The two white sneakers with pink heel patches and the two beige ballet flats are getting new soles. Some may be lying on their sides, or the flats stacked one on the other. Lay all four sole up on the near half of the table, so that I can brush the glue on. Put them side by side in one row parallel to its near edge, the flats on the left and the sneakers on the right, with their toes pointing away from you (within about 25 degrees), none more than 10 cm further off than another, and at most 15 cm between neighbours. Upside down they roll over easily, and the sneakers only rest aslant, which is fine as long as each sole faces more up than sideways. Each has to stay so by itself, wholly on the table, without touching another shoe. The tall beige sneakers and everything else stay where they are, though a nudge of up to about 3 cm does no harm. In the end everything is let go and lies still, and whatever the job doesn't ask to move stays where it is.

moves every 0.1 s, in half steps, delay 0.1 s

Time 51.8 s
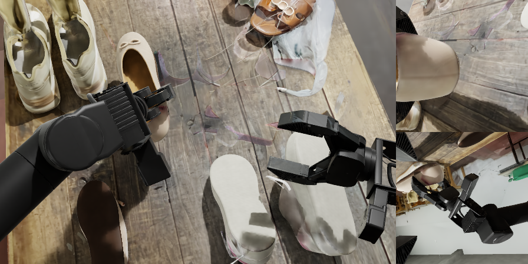C566 R526676326403505525502404529104e657644270 L480708359510582556410532469079e424644256

R429510492505486497500 L537452436505496443490
R451504495505492497500 L533454435505498445490
R477500499 L533452437506498447490
R490496499 L533452437504496447490
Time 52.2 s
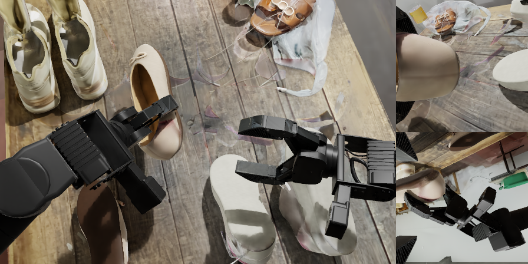C566 R514679325402507518498404527104e649646280 L487697347540569560431566470079e414649238

R496494501 L535452436505496445490
R496494501 L531454436505496445490
R497494501 L531456434504498447490
R498494499 L531456434504498447490
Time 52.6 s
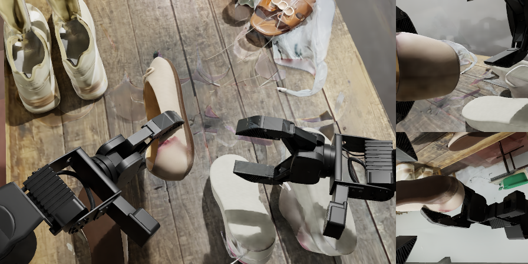C566 R513678325402507518497404526104e649646281 L495687334562546563464589472079e409650223

L529460440503498451490
L528466446501498456490
L521478460501498469490
L513490471500500479490
